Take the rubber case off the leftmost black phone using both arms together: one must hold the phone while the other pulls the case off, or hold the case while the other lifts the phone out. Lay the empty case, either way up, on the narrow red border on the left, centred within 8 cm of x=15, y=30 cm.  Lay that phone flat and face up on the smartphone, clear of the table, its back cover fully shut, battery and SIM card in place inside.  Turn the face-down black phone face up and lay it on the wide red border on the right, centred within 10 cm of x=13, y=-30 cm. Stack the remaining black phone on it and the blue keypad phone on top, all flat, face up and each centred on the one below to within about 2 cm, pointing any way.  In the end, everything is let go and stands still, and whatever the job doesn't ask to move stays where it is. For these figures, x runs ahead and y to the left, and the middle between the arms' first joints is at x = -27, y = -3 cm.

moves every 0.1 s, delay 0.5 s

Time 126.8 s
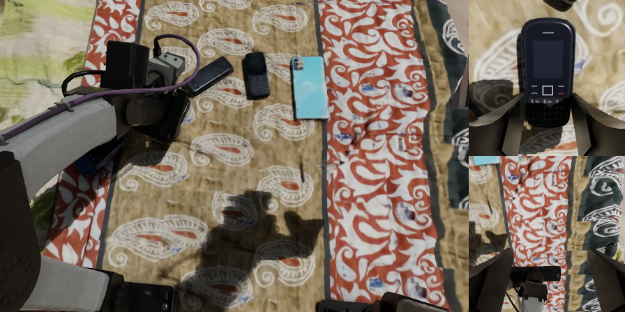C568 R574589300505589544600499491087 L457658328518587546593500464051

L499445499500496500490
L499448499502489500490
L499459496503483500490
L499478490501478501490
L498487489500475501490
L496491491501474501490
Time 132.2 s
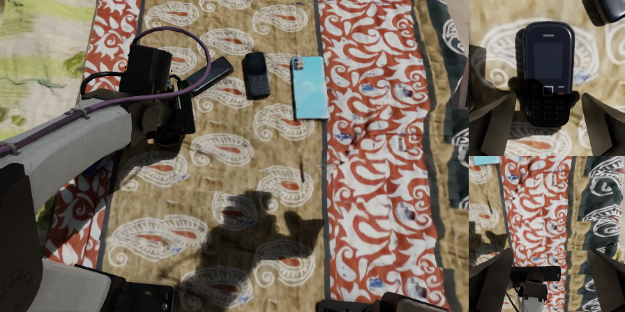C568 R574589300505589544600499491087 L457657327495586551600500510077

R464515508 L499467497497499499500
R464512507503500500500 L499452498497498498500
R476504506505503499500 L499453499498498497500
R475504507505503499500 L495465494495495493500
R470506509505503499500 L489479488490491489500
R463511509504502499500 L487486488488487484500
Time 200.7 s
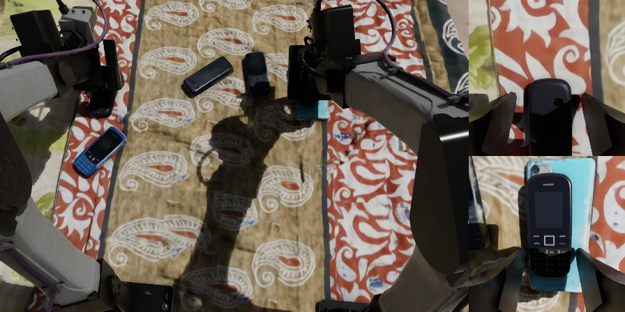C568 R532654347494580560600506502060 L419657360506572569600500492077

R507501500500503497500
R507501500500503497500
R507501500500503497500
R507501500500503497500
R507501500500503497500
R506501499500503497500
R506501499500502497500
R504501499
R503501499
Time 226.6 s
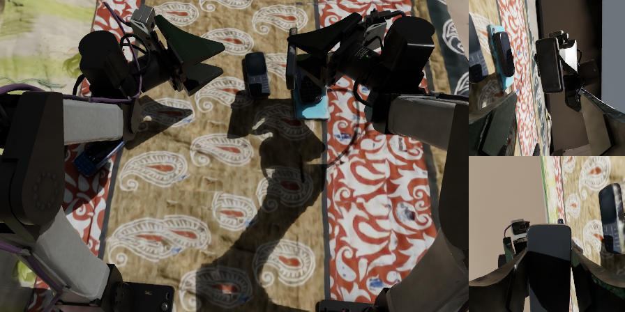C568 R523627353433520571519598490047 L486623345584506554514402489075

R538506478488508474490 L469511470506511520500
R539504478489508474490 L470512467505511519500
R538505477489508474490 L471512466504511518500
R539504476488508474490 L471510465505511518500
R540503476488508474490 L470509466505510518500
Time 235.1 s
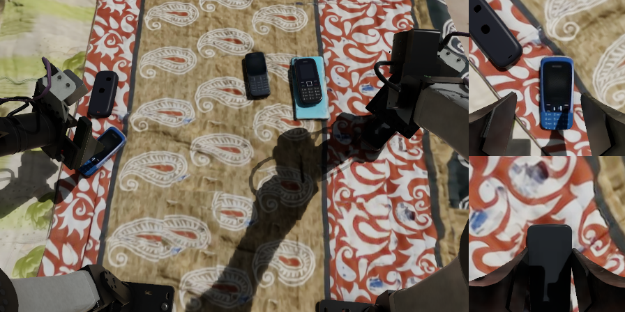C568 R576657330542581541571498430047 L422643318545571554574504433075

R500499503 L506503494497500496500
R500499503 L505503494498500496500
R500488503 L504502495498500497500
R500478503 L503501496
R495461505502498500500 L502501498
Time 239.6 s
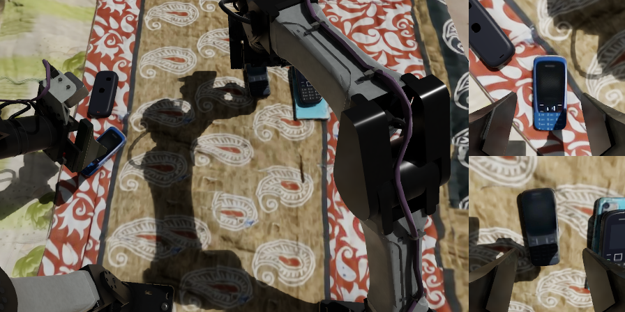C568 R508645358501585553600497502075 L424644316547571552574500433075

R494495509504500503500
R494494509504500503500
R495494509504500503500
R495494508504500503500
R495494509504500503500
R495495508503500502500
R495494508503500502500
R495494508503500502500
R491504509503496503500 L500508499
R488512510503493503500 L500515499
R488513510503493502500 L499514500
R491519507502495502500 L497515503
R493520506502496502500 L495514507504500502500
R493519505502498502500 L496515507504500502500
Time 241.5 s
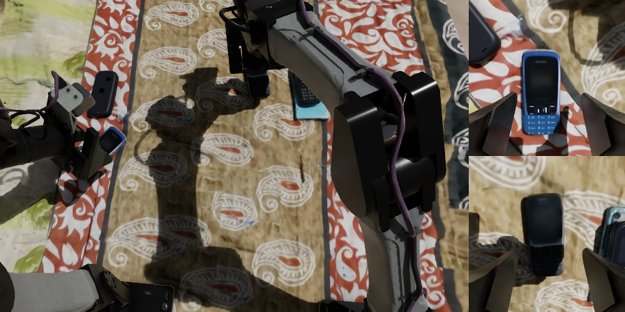C568 R507650359498584553600498507075 L425651314549572549575495434075

R494512505502499502500 L496508507503500502500
R494513504 L497508506503500502500
R494510505 L497505506503500502500
R494507504501499502500 L496502507504500502500
R494505504501499502500 L496501507504500502500
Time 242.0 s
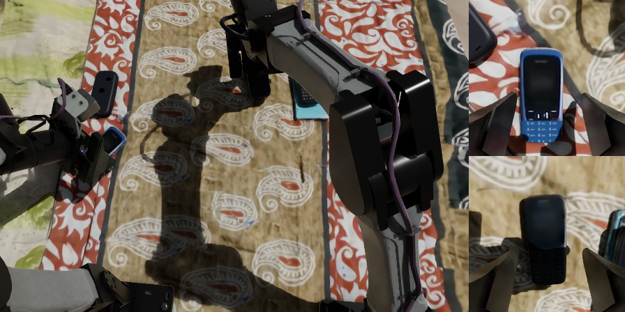C568 R506653360498584554600498508075 L425655314548572550575496434075

R494504504502499502500 L497501506503500502500
R494503504502499502500 L497501505503500502500
R494504504502499502500 L497501505503500502500
R495503504501499502500 L497500505
R495503504 L497500505
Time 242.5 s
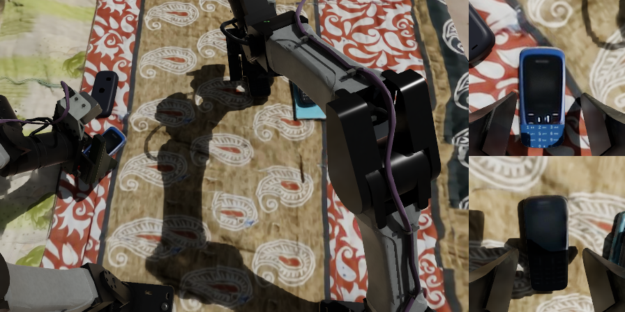C568 R506656360498584554600498508075 L425657314548572551575496434075

R495503503 L497500505
R495503504 L497500505
R495503504 L497500505
R495503504 L498500504
R495503504 L498501503
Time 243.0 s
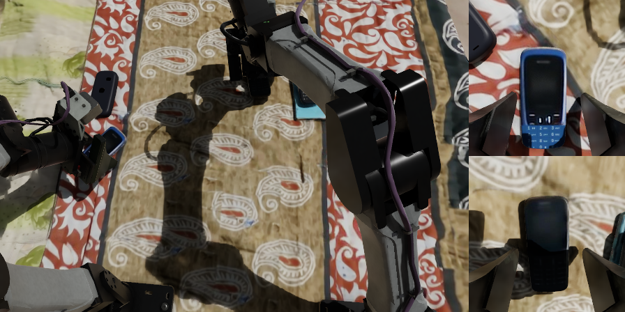C568 R506656360498584554600498508075 L424657314548571551575497434075

R495503504 L499501501
R495501504
R496499504
R496498504
R497498504
R497498503
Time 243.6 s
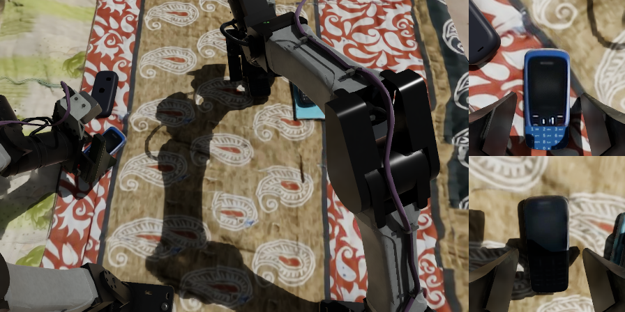C568 R506657360498584554600498508075 L424657315547571552575499434075

R497498504
R497499503
R497498503
R497498503
R497499503
R497499503
R497499503
R497499503502499501460 L500500500499500500460
R497499503502499501460 L500500500499500500460
R498499502501500501460 L500500500499500500460
R498500501501500501460 L500500500499500500460
R498500501501500501460 L500500500499500500460
R498500501501500501460 L500500500499500500460
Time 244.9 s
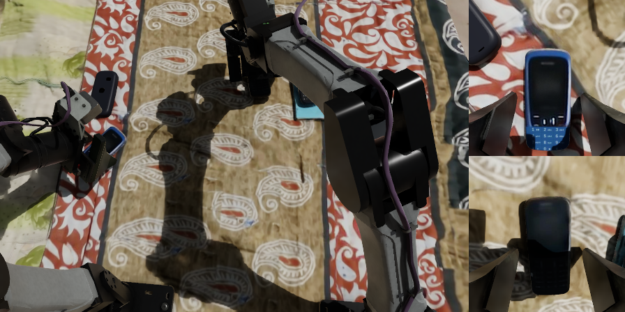C568 R506657360497584554600498508067 L424657315547571553575500434067

R498490501 L500496500
R498479501 L499492501
R501460500 L498480501
R503442499501501501490 L498469501
R514438493501506501490 L501460503
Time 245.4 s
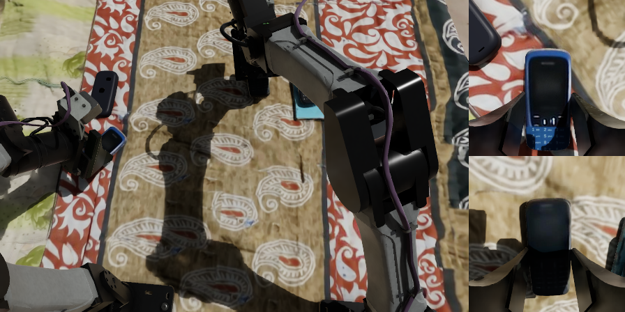C568 R505657360496584555600499509047 L424657316547571553575500434051

R527443485501510501490 L505455502
R529455482501510500490 L506464500
R536463479501514500490 L512472499
R546473479502518500490 L517478499
R553479477501520499490 L519477501
R555478479503522499490 L522477503
R552473483506522500490 L524480503
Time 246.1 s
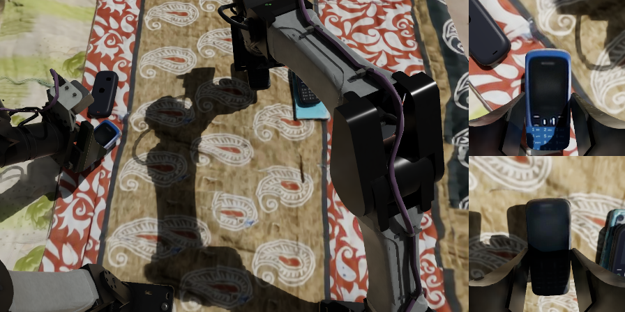C568 R506647359496584554600500508047 L424649316547571553575499434051

R549472484508522500490 L525483502
R549472485509522500490 L526487501502499501490
R549473486509522499490 L525489502503498501490
R549475486508521499490 L524489505504498501490
R550476486508521499490 L523487507505498502490
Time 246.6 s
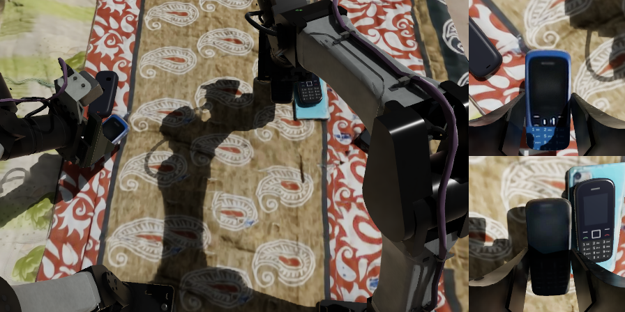C568 R520647349506587548600498492047 L431644316548572551574498433051

R550477484508522499490 L523486509505498502490
R550478483508522498490 L523486509506497502490
R550478483507521498490 L523486509506497501490
R550479482507521498490 L523486509506497501490
R549480482507521498490 L523485510507497501490
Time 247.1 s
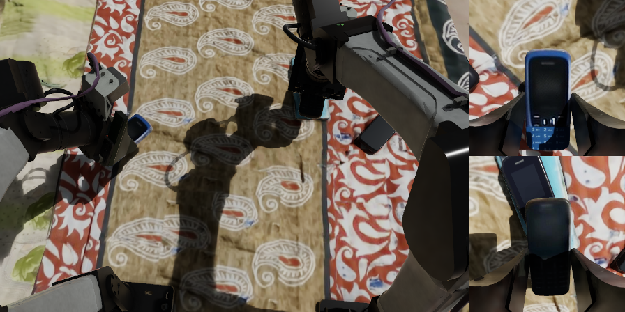C568 R536645340516587546596497471047 L443642315550573547573495431051

R549483480507521497490 L526484511507497501490
R549486480506521497490 L528483511507496501490
R541486485506518497490 L522484512507496501490
R535492490506515497490 L524482513508496501490
R530497494507513497490 L528480515509496500490
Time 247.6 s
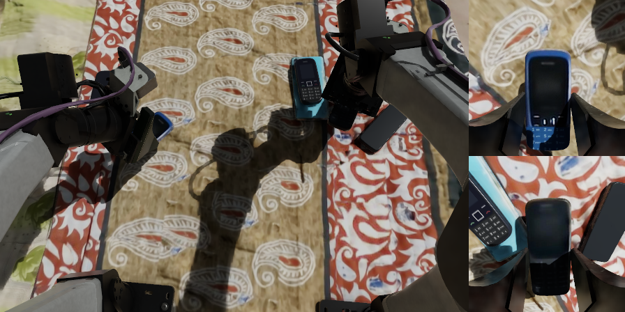C568 R552645332526587542587497452047 L454641316550574546572494431051

R524494496507510497490 L522479516509497500490
R519496501507509496490 L522478518510496499490
R515498506507507496490 L521477520510495499490
R513501507506506496490 L523476521510496499490
R512501504505506497490 L519476521510497499490
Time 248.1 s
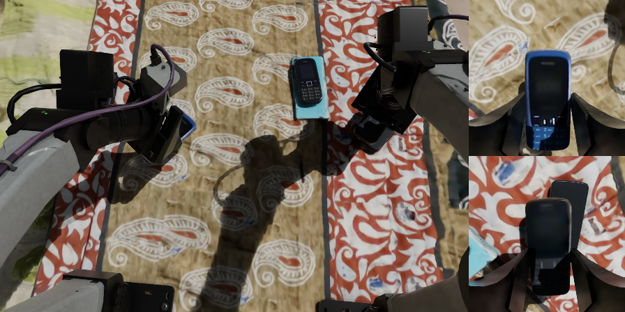C568 R565647325533587536577496437047 L465640315549575544571494430051

R512502502503506497490 L515477522510497499490
R512502500502506497490 L513478521510497499490
R512501500502506497490 L515478520510497498490
R512501499502506497490 L514478520510498498490
R512501499502506497490 L514478520510498498490
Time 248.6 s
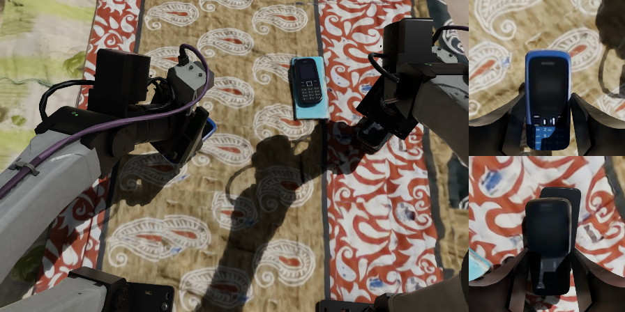C568 R568650326535586538575498434047 L474640315549576543571495430051

R512501499502506497490 L514478520510498498490
R512501499501506497490 L514478520510498498490
R512500498501505497490 L513478520510498497490
R512499498501505497490 L510478520510498497490
R512498498501505497490 L508478519510498497490
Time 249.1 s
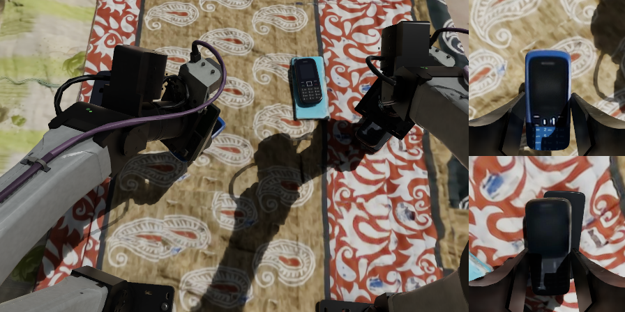C568 R568652326535585539575499434047 L478639315547576544572495431051

R512498498501505497490 L507478518510498498490
R512498497501505497490 L507478518510498498490
R512498497501505497490 L506478518510499498490
R512498497501505497490 L506479518510499497490
R512497496500505497490 L506479518510499497490
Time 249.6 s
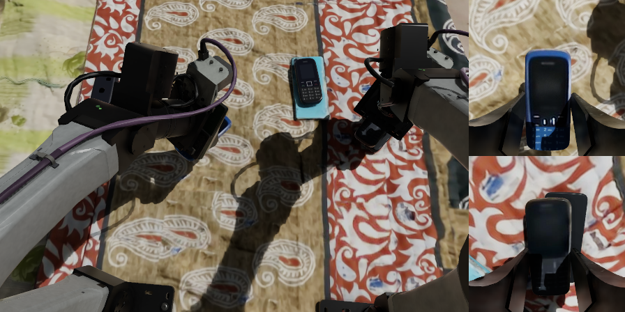C568 R568653327535585539575500434047 L481639316547577544572495431051

R512497496500505497490 L506479518510499497490
R512497496500505497490 L506480518510499497490
R512497496500505497490 L506480518510499497490
R512497496500505497490 L505481516509499498490
R512497496500505497490 L504483513508499498490
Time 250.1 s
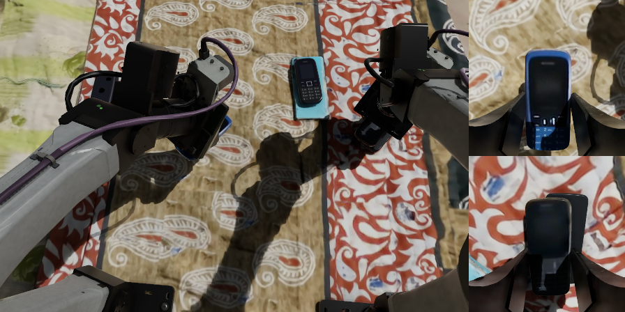C568 R568653327535585539575500434047 L481639316547576544572496431051

R511498496500505497490 L504484513507499498490
R507498497500504498490 L504484512507499498490
R503498498 L504484512507499498490
R502499498 L504484512507499498490
R501499498 L504484512507499498490
R501499498 L503485512507499498490
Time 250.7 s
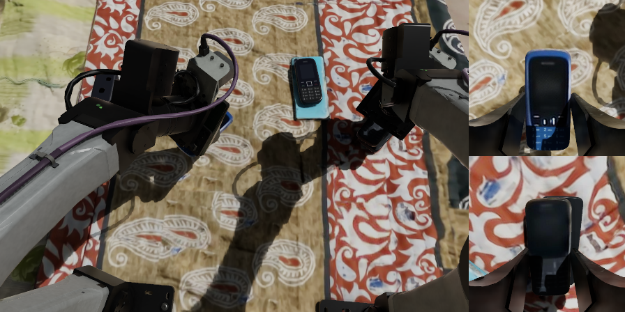C568 R570653327537584539574499432047 L481637317547575546572497431051

R501499498 L503486510506499499490
R501499498 L502490507505499499490
R501499498 L501492504504500499490
R501499498 L502493503503500499490
R501499498 L501494503
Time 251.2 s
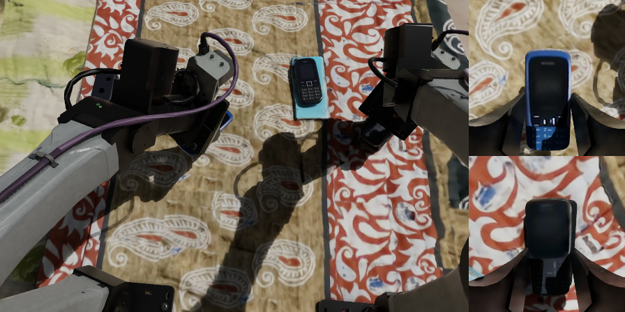C568 R571653327539584538572498431047 L482637318548574547573497431051

R500499498 L501494503
R500499498 L501494502
R500499498 L501494502
R500499498 L501494503
R500499498 L501494502
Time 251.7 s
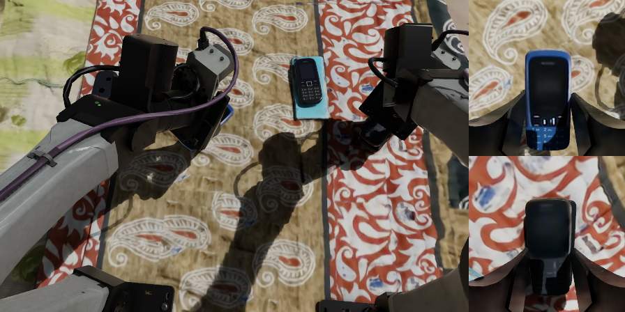C568 R571653327539584538572498430047 L482635320548573549573499432051

L501494502
L501494503
L501494503
L502494502
L502494502
L501494502
R500500500 L501494503
R500502500 L501494502
R500502500 L501494502
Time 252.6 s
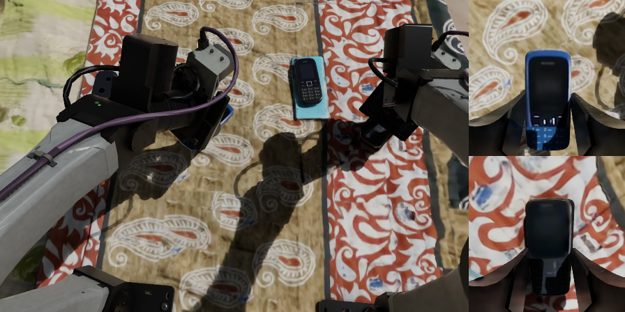C568 R571653326539584537571498430047 L482635320548573549573498432051

L501494503
R500501501501500500528 L501494502
R500501502501500500528 L501494503
R500501502501500500525 L501494502
R500501502 L501494502
R500500502 L501494502
R500500502 L501494503
R500501502 L501494503
R500494502 L516494503
R500487502 L531494504
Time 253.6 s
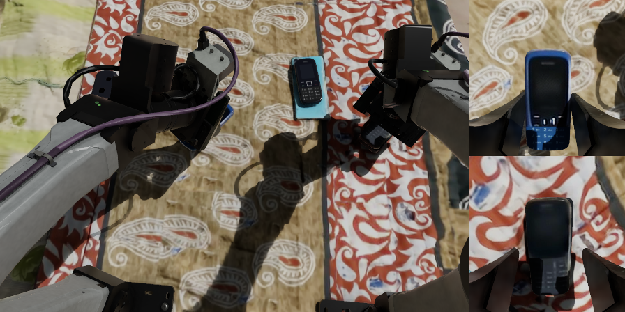C568 R571653326539584537571497430074 L482635320548573549573498432051

R500481502 L543495505
R500480502 L532499506
R502469503 L529501507501497500490
R505460503 L531500508501496501490
R507453501502499500500 L540499509502497500490
R505462501 L532499507502497500490
R511470493500497501500 L529500507501496500490
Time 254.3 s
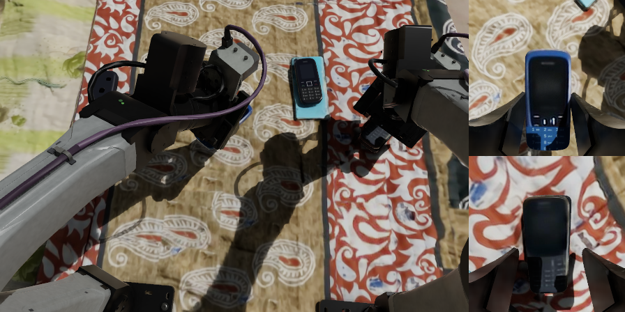C568 R571653325539585536571496430074 L492634319550572548570499429051

R518477486498495501500 L531500509501496500490
R525477483498494502500 L539501509501497500490
R516479489499493502500 L530503505
R514481490499491503500 L529503505
R516483488499490504500 L531502507501497501490
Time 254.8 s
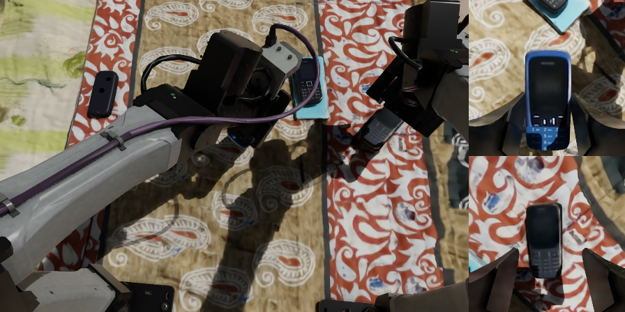C568 R574642326540583538570499428074 L506634320550572548570499429051

R522480487500490504500 L540501507501497501490
R517480491501492503500 L530504503
R515480492501490503500 L527507502499497502490
R517479492501489503500 L527508503499497503490
R523476490502489503500 L534508504499497503490
